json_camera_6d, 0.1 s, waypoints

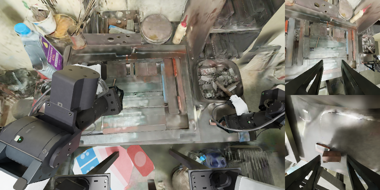R 361 122 597, -25 25 93, 95 -14 29, 64. L -88 -2 419, 26 -29 92, 94 -13 -31, 45. Camera 605, 1 -26 -97
{"right": {"position": [0.361, 0.122, 0.597], "rotation": [-0.201, -0.958, 0.205, 0.946, -0.136, 0.293], "gripper": 0.064}, "left": {"position": [-0.088, -0.002, 0.419], "rotation": [-0.212, -0.947, -0.240, 0.943, -0.134, -0.306], "gripper": 0.045}}

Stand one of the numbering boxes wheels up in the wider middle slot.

{"right": {"position": [0.358, 0.120, 0.597], "rotation": [-0.196, -0.958, 0.210, 0.947, -0.130, 0.294], "gripper": 0.064}, "left": {"position": [-0.088, -0.002, 0.419], "rotation": [-0.216, -0.947, -0.238, 0.943, -0.139, -0.304], "gripper": 0.045}}
